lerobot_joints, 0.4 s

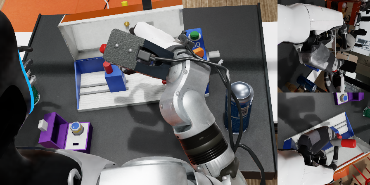R joints -24 -26 10 -34 -31 44 48, 329 -26 206, 10 76 -65, 99 -2 13, 18, tips 11 87 182, 0 121 181, -11 83 117, -28 85 117, -46 87 119. L joints 12 21 17 -25 -46 13 -25, 287 127 265, 37 -84 40, -93 -34 16, 28, tips 6 -81 184, -4 -126 180, -16 -83 118, -33 -83 117, -51 -87 118. Camera -117 -199 740, 55 19 -81, 11 -98 -16
{"right_j1.pos": -24.2, "right_j2.pos": -25.6, "right_j3.pos": 9.6, "right_j4.pos": -34.0, "right_j5.pos": -30.6, "right_j6.pos": 44.2, "right_j7.pos": 48.3, "right_grip.pos": 19, "right_thumb_x.pos": 10.5, "right_thumb_y.pos": 86.6, "right_thumb_z.pos": 181.8, "right_index_x.pos": -0.2, "right_index_y.pos": 120.8, "right_index_z.pos": 181.1, "right_middle_x.pos": -10.7, "right_middle_y.pos": 82.5, "right_middle_z.pos": 116.6, "right_ring_x.pos": -28.0, "right_ring_y.pos": 84.6, "right_ring_z.pos": 116.9, "right_little_x.pos": -46.0, "right_little_y.pos": 87.2, "right_little_z.pos": 119.1, "left_j1.pos": 12.2, "left_j2.pos": 21.0, "left_j3.pos": 17.4, "left_j4.pos": -24.7, "left_j5.pos": -46.3, "left_j6.pos": 13.2, "left_j7.pos": -24.7, "left_grip.pos": 28, "left_thumb_x.pos": 6.0, "left_thumb_y.pos": -80.6, "left_thumb_z.pos": 183.7, "left_index_x.pos": -4.1, "left_index_y.pos": -126.1, "left_index_z.pos": 180.3, "left_middle_x.pos": -15.6, "left_middle_y.pos": -83.4, "left_middle_z.pos": 117.7, "left_ring_x.pos": -33.0, "left_ring_y.pos": -83.3, "left_ring_z.pos": 116.9, "left_little_x.pos": -50.8, "left_little_y.pos": -87.1, "left_little_z.pos": 117.9}

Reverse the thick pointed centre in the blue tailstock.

{"right_j1.pos": -25.3, "right_j2.pos": -24.2, "right_j3.pos": -0.7, "right_j4.pos": -39.7, "right_j5.pos": -21.8, "right_j6.pos": 53.6, "right_j7.pos": 58.0, "right_grip.pos": 0, "right_thumb_x.pos": 10.5, "right_thumb_y.pos": 86.5, "right_thumb_z.pos": 181.8, "right_index_x.pos": -0.2, "right_index_y.pos": 120.7, "right_index_z.pos": 181.1, "right_middle_x.pos": -10.7, "right_middle_y.pos": 82.6, "right_middle_z.pos": 116.5, "right_ring_x.pos": -28.0, "right_ring_y.pos": 84.6, "right_ring_z.pos": 116.9, "right_little_x.pos": -46.0, "right_little_y.pos": 87.2, "right_little_z.pos": 119.1, "left_j1.pos": 12.1, "left_j2.pos": 12.2, "left_j3.pos": 3.7, "left_j4.pos": -30.8, "left_j5.pos": -33.9, "left_j6.pos": 11.3, "left_j7.pos": -15.7, "left_grip.pos": 35, "left_thumb_x.pos": 6.0, "left_thumb_y.pos": -81.3, "left_thumb_z.pos": 183.5, "left_index_x.pos": -4.1, "left_index_y.pos": -125.6, "left_index_z.pos": 180.2, "left_middle_x.pos": -15.6, "left_middle_y.pos": -83.4, "left_middle_z.pos": 117.7, "left_ring_x.pos": -33.0, "left_ring_y.pos": -83.3, "left_ring_z.pos": 116.8, "left_little_x.pos": -50.8, "left_little_y.pos": -87.1, "left_little_z.pos": 117.9}
